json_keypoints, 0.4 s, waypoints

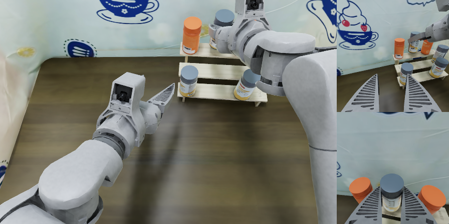R 715 -67 218, 83 7 -55, 9 -100 0, 54. L 528 117 207, 82 -26 -50, -31 -95 0, 72. Camera 227 78 663, 44 2 -90, 0 -100 -2
{"right": {"points": [615.5, -76.0, 284.8, 711.9, -30.3, 218.5, 718.4, -104.1, 218.5]}, "left": {"points": [428.9, 148.9, 267.2, 513.7, 73.6, 206.7, 541.8, 161.4, 207.1]}}

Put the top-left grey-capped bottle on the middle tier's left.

{"right": {"points": [566.7, -56.7, 271.4, 664.1, -19.6, 204.7, 668.3, -80.2, 204.7]}, "left": {"points": [428.9, 148.9, 267.1, 513.6, 73.4, 206.5, 541.8, 161.5, 206.8]}}
